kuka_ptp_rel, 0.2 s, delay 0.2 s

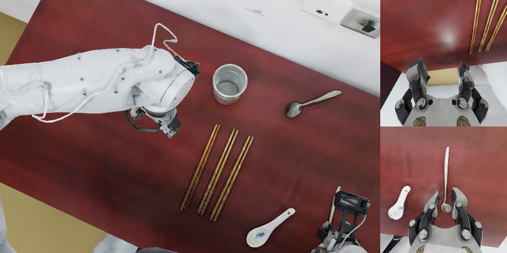R joints -97 -25 75 -123 -32 31 53, 336 -310 45, 42 6 -91, 11 -99 -1, 25. L joints -9 -52 11 -95 -11 40 -81, 385 171 178, -13 4 -99, -25 -97 -1, 76. Camera 217 19 1142, 19 8 -98, 39 -92 0

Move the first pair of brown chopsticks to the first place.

R: PTP_REL {A1 -4.63, A2 3.31, A3 7.09, A4 -3.68, A5 3.62, A6 1.60, A7 1.16}
R: GRIP(26.2)
L: PTP_REL {A1 1.86, A2 -2.09, A3 -0.68, A4 -3.39, A5 -3.19, A6 8.64, A7 8.91}
L: GRIP(33.6)
